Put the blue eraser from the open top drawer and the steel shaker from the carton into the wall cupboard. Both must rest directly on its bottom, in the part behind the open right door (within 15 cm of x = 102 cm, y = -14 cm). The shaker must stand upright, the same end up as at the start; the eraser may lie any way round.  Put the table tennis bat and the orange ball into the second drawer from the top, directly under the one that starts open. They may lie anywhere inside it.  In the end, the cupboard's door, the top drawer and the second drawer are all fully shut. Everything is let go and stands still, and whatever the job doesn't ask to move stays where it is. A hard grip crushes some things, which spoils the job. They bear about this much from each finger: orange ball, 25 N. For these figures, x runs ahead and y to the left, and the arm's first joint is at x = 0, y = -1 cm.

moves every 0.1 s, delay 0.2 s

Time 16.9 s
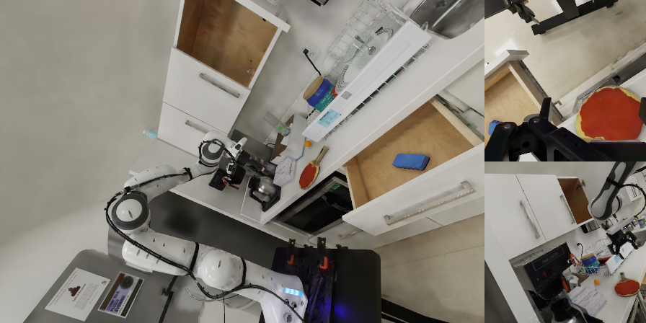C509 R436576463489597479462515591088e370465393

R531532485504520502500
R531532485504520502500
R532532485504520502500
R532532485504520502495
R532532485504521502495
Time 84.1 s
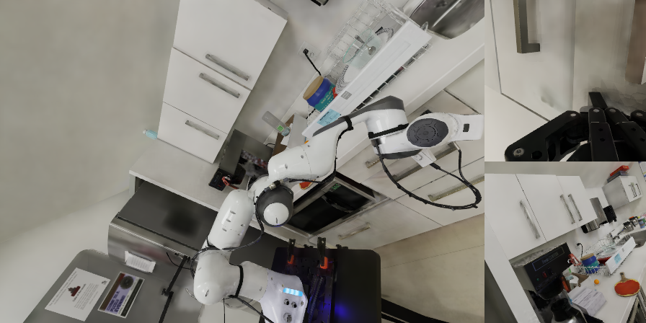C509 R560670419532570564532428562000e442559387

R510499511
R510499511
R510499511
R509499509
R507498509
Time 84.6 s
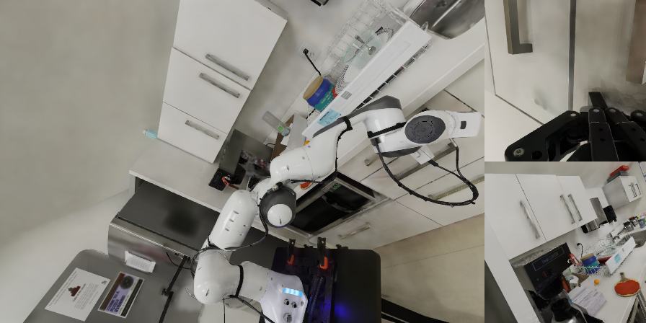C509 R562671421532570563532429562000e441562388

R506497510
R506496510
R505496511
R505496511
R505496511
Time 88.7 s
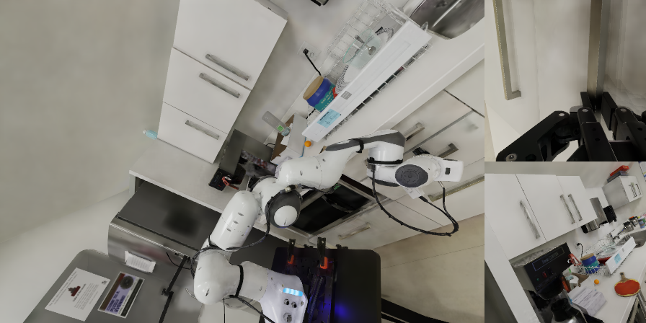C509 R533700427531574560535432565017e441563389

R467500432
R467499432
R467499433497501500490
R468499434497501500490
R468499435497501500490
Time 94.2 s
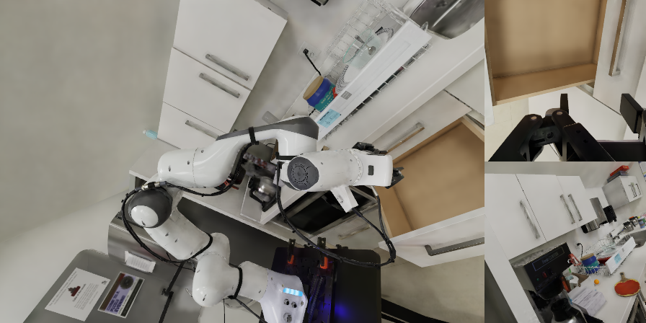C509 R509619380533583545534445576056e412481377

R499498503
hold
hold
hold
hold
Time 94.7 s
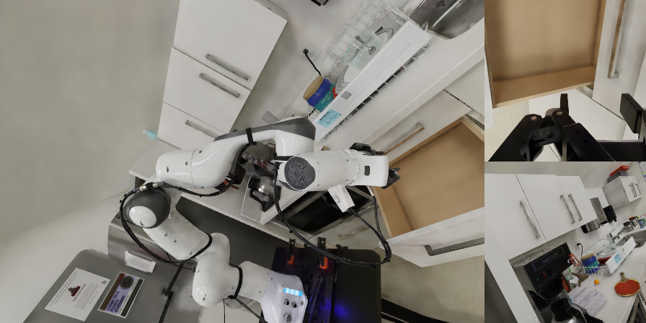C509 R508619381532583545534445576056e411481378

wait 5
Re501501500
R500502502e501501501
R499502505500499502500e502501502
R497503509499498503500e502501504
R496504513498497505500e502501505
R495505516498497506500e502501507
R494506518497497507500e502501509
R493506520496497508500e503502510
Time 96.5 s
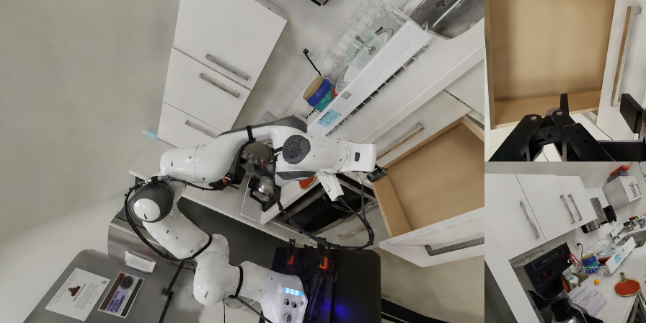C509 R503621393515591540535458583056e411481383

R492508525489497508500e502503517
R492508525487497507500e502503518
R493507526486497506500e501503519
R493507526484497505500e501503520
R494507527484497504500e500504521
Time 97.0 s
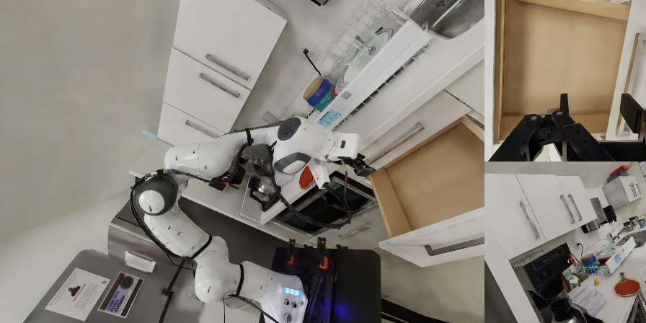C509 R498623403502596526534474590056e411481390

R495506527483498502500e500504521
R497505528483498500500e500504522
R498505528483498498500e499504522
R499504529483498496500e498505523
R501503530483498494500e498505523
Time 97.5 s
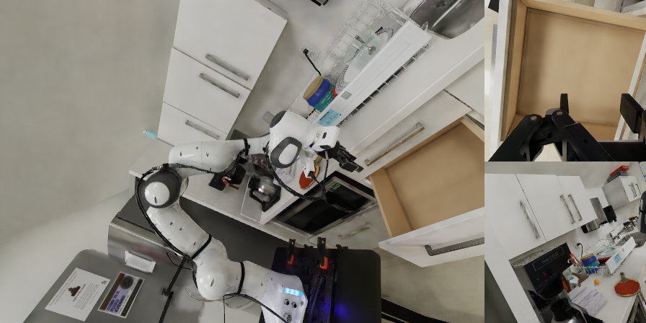C509 R495623415498600504530496595056e409480397

R502502532484497492500e497505523
R503502533485497490500e497505523
R503501535487497488500e496505523
R503500536488497486500e495505523
R503499538490496485500e494505522
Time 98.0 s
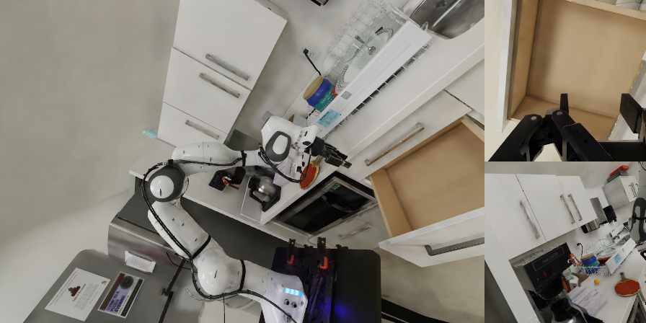C509 R493622428508598483526514595056e406480405

R503498539491496484500e494505522
R502498541493495484500e493505521
R502497542495495483500e493505521
R501497543497494483500e492505520
R500496544499494484500e492505520
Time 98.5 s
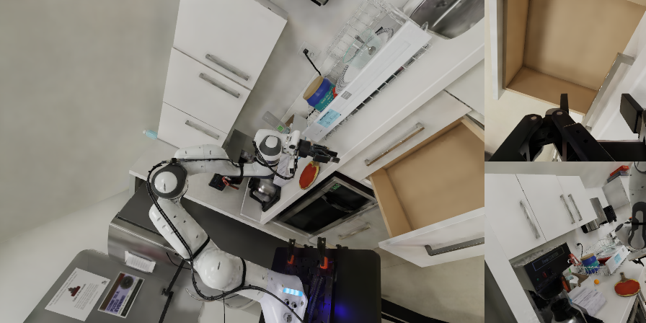C509 R491620443529592473523521595056e402481412

R499496544500494484500e492505519
R498496544502493485500e492505518
R497496543503493485500e492505518
R496497542504493486500e492505517
R495497541504493487500e492505516
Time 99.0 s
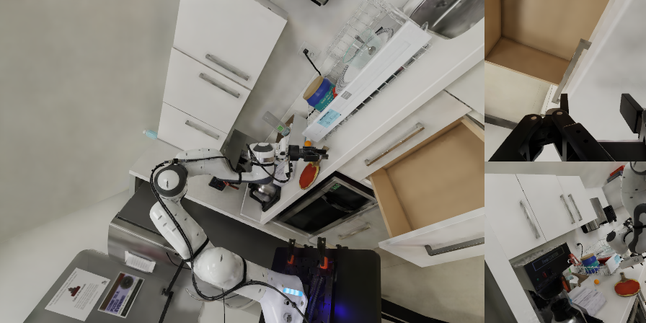C509 R488617460550583476518517597056e397481418

R494498540505492488500e492505515
R494498538505492490500e493505515
R494498535506493491500e493505514
R494499533506493492500e494505512
R494499530505494493500e495505511
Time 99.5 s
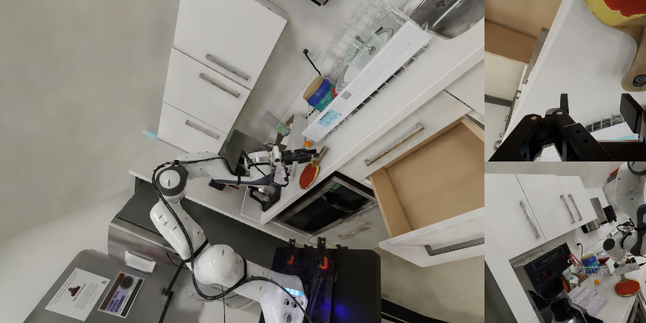C509 R484614475565575487510508599056e393481422

R495500526505495495500e496505511
R496501523504495496500e497505510
R498501519503496496500e498505509
R500502515502497497500e499505508
R502503511502498498500e501505507
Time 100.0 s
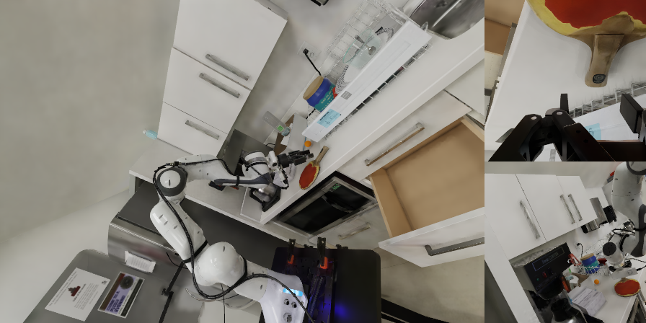C509 R480613484571571497503501600056e390481424

R504503507e502505506
R506504504
R506504503
R506504503
R505504504
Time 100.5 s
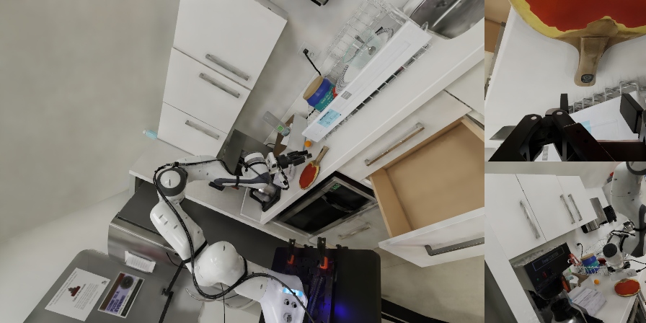C509 R479612486572570499501500600056e389481425

R504504504
R503503503
R502502502
hold
hold
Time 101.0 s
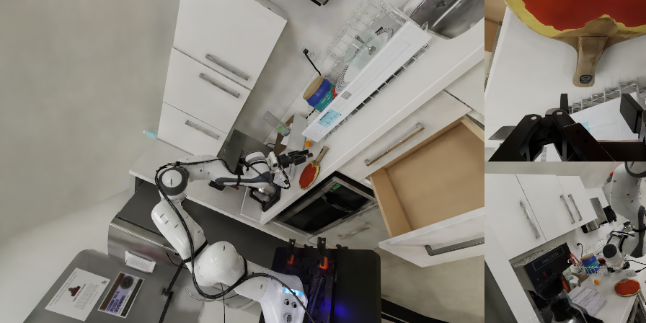C509 R480613487572569499501500600056e390482426

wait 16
R505509499
R510519499500499500500
R514530499
R517540500
R518542503
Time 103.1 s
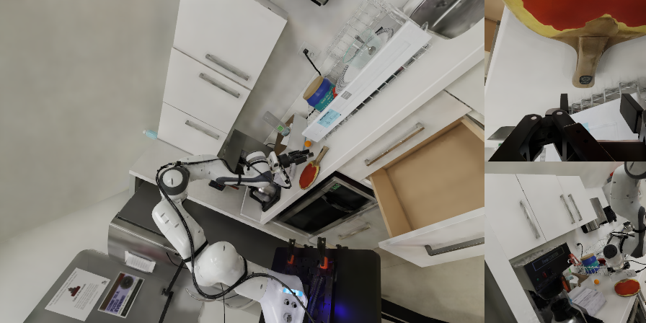C509 R481615486572569500500500600056e391484428

R518541506
R514531508
R511520509
R508512509
R506507508
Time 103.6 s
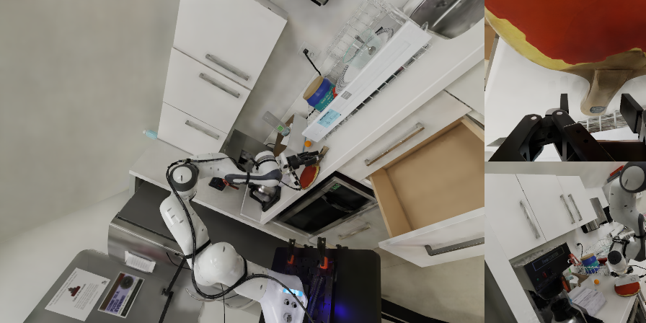C509 R485626485572570499501500600056e395490433

R505506506
R504506505
R503507504500499500460
R502506503500499500460
R502504502500500500460
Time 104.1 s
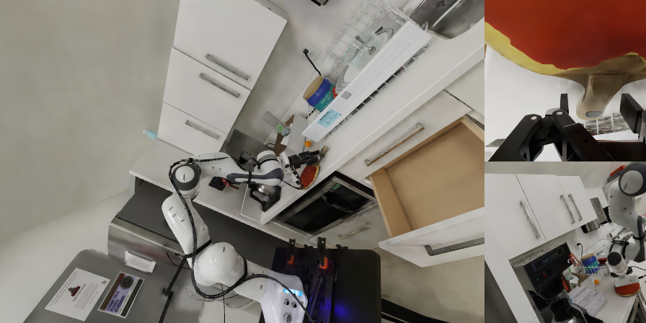C509 R486627486572569500500500600054e396491434

R501502501500500500460
R500501500500500501465
R499501499500500501467
R498488497500500501467
R498475494499500501467
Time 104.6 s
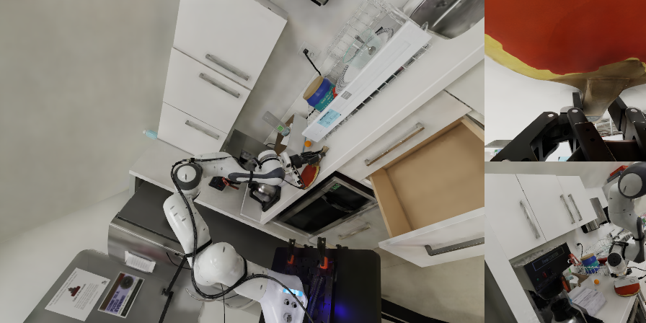C509 R487628487572569500500500600033e396492434

R499458483500502501490
R500442473500504502490
R501446459500507503490
R501456449500509505490
R501472443500511506490
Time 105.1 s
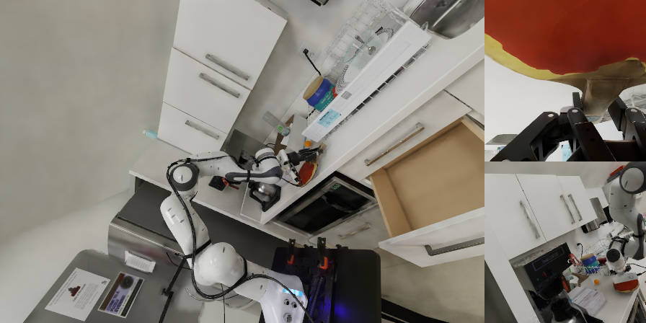C509 R490619484572569499503498600033e396488430

R501484441500512507490
R502490443500512507490
R502492445501512507490
R503492446501512507490
R503492447501512507490
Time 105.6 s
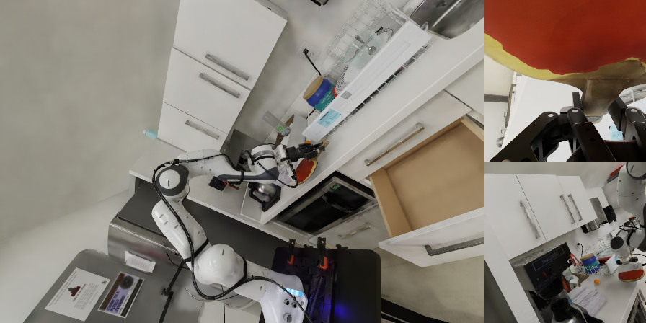C509 R495614465568573490518497598033e396482421

R503491447501512507490
R503491448502512507490
R502491449502512507490
R502491449502512507490
R502492450502512507490
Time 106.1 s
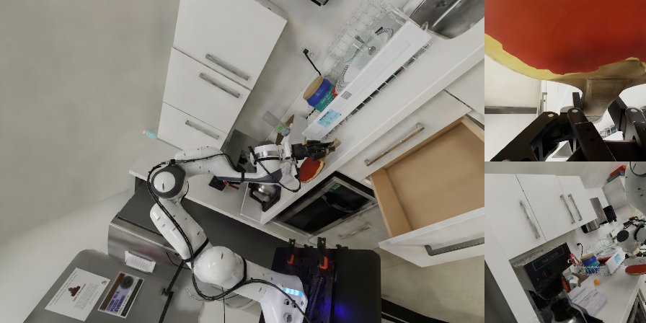C509 R500614447561577482534496594033e399480416

R502492450502512507490
R502493450502512507490
R502493451502512507490
R502493451502512507490
R502493452503512507490
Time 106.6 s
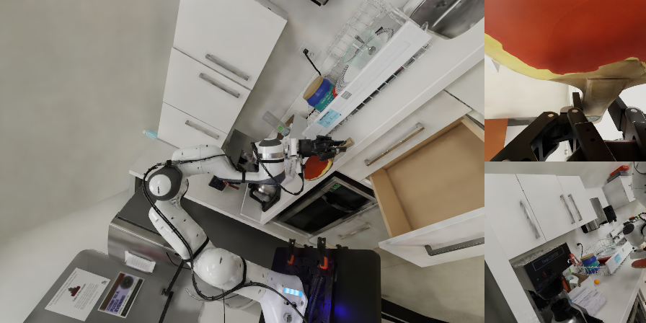C509 R506614428552581474549496587033e402480410

R502494452503511507490
R502495453503511507490
R503499455503511507490
R504504457503511507490
R505513462503510507490
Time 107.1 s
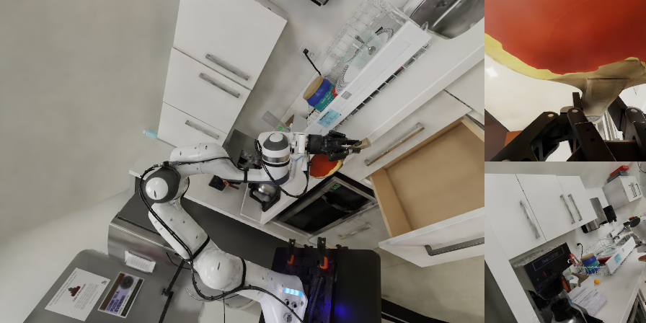C509 R510614409542585469563497577033e405480405

R506521465502509506490
R507532472501507506490
R507540478501506505490
R506546486501504504490
R505549491501503503490
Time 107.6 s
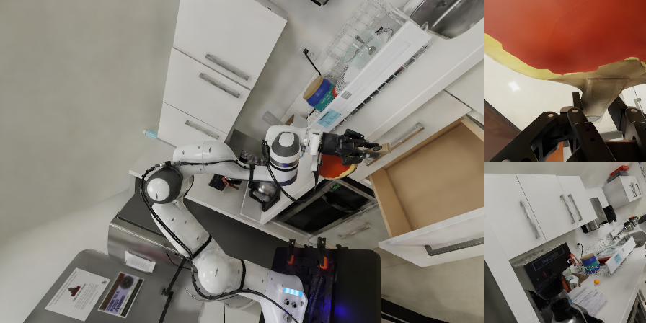C509 R513621395534588466573499569033e412484403

R504550497501502502490
R504550500
R504549501
R505548501
R506547500
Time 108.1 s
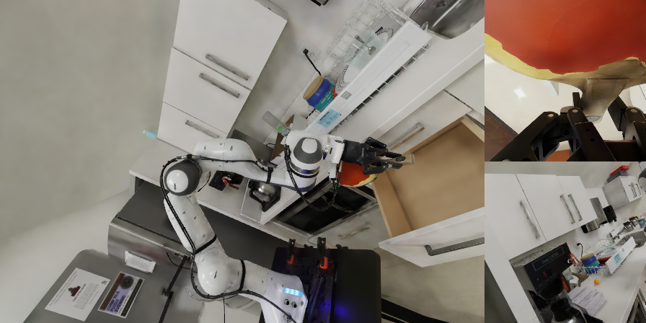C509 R513640393530589467574500568033e422496406

R507546499
R507546499
R507545500
R508545500
R508545500
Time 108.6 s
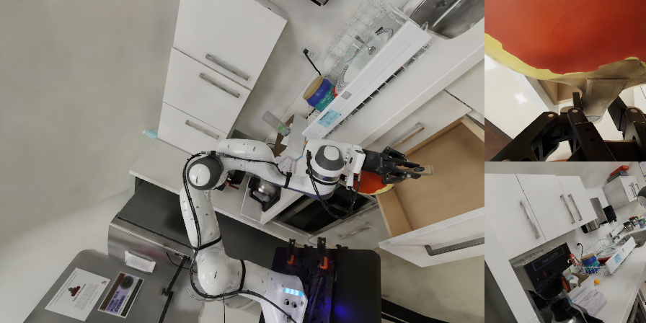C509 R513659392529590468574500567033e430511411

R509545500
R509545500
R509545500
R510544500
R511544500
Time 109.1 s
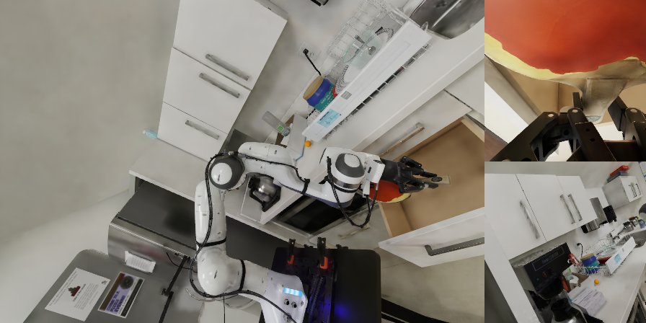C509 R513678393529590467574500567033e435527414

R511544500
R512545500
R512546500
R513546500
R513547500
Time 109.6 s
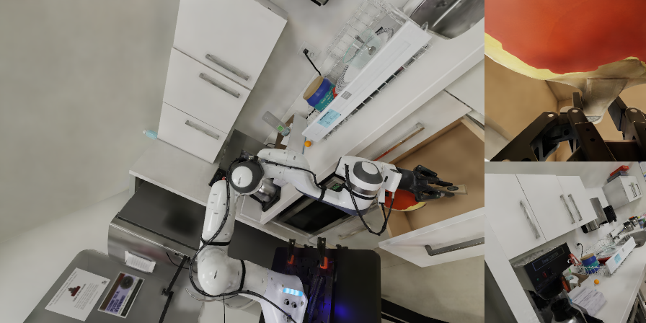C509 R513696393529589466574501568033e437544414

R512532500
R512529500
R512525500
R512523500
R511516500
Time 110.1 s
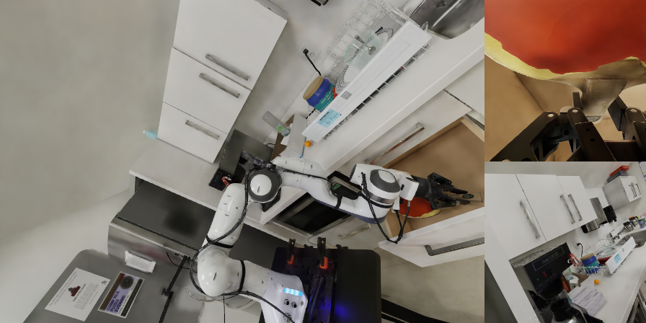C509 R514711393530590468573500568033e437559411

R510514499
R510511499
R509509498
R509508498
R508505497
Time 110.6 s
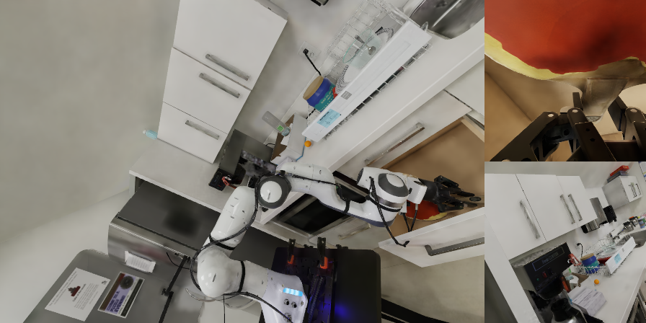C509 R515718393531590468573499568033e436567409

R508504497
R507504497e501507490
R507506497e501509489
R507507497
R507506496
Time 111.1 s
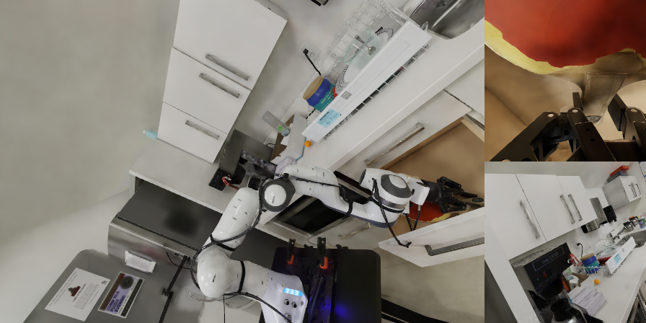C509 R515721394531590468574499568033e436570407

R507504496
R506502495
R506500495
R506499495
R506498495
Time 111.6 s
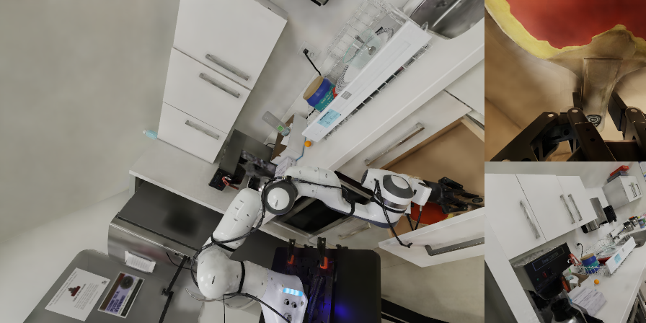C509 R515723394531590468574499567033e435572405

R505498496
R503498497
R502498499
R500498501
R499498502
